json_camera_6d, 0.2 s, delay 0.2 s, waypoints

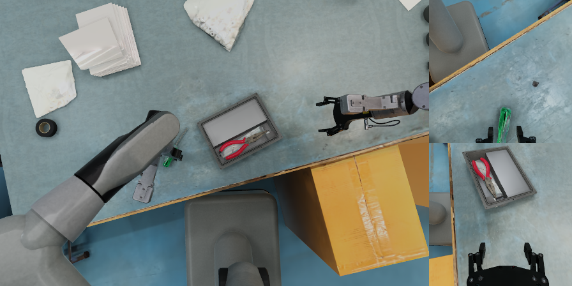R 312 -74 798, -64 9 76, -6 -100 6, 69. L -144 38 864, -6 26 96, -96 -27 1, 43. Camera 908, 0 -6 -100
{"right": {"position": [0.312, -0.074, 0.798], "rotation": [-0.763, 0.004, -0.646, -0.060, -0.996, 0.064], "gripper": 0.069}, "left": {"position": [-0.144, 0.038, 0.864], "rotation": [-0.263, 0.927, -0.266, -0.963, -0.269, 0.015], "gripper": 0.043}}

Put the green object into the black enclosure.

{"right": {"position": [0.312, -0.073, 0.798], "rotation": [-0.768, 0.011, -0.640, -0.067, -0.996, 0.063], "gripper": 0.069}, "left": {"position": [-0.144, 0.038, 0.868], "rotation": [-0.268, 0.926, -0.266, -0.961, -0.275, 0.012], "gripper": 0.044}}
